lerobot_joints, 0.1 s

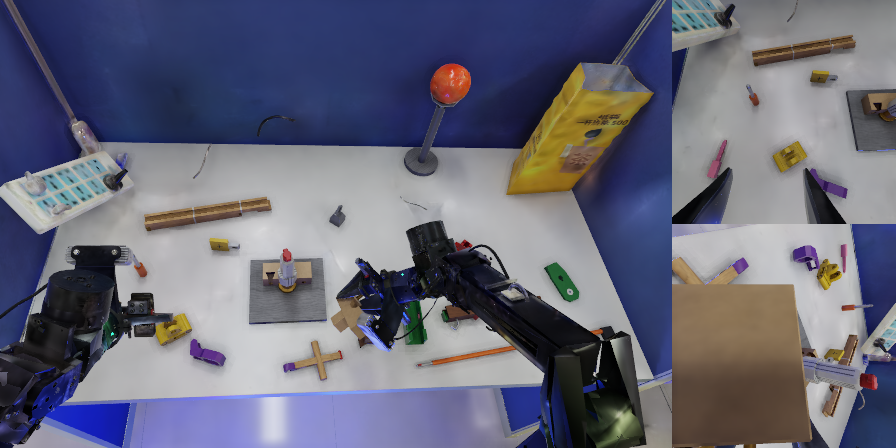R joints 15 95 61 -34 -46 -136, 314 -95 105, 4 76 -65, 36 60 72, 30. L joints -22 53 56 -47 -16 -15, 277 247 222, 70 1 -72, 0 -100 -2, 45. Camera -2 9 853, 54 -10 -84, -6 -99 8
{"right_j1.pos": 15.4, "right_j2.pos": 95.2, "right_j3.pos": 60.6, "right_j4.pos": -34.5, "right_j5.pos": -45.9, "right_j6.pos": -135.8, "right_grip.pos": 34, "left_j1.pos": -22.2, "left_j2.pos": 53.1, "left_j3.pos": 55.5, "left_j4.pos": -47.5, "left_j5.pos": -16.1, "left_j6.pos": -14.5, "left_grip.pos": 51}

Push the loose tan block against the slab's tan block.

{"right_j1.pos": 13.7, "right_j2.pos": 89.5, "right_j3.pos": 51.7, "right_j4.pos": -27.1, "right_j5.pos": -62.2, "right_j6.pos": -145.8, "right_grip.pos": 22, "left_j1.pos": -13.9, "left_j2.pos": 45.8, "left_j3.pos": 53.2, "left_j4.pos": -47.8, "left_j5.pos": -0.1, "left_j6.pos": -1.7, "left_grip.pos": 52}
